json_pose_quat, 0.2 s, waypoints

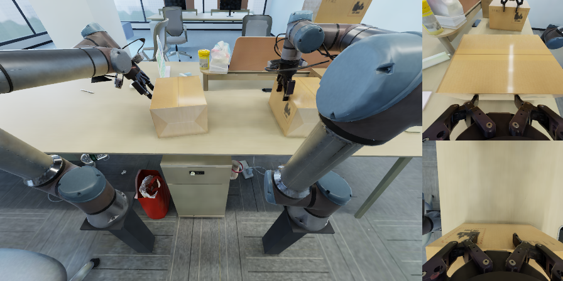R 433 -355 139, 0 -10 -99, 100 0 0, 87. L 444 277 138, 8 -50 -86, -98 -18 1, 88. Camera -278 -18 514, 72 1 -69, 1 -100 0
{"right": {"position": [0.433, -0.355, 0.139], "rotation": [0.036, 0.705, 0.708, -0.035], "gripper": 0.087}, "left": {"position": [0.444, 0.277, 0.138], "rotation": [0.172, 0.740, -0.619, 0.201], "gripper": 0.088}}

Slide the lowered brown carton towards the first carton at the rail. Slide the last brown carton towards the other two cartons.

{"right": {"position": [0.438, -0.363, 0.139], "rotation": [0.037, 0.706, 0.707, -0.036], "gripper": 0.088}, "left": {"position": [0.451, 0.255, 0.139], "rotation": [0.181, 0.731, -0.623, 0.210]}}
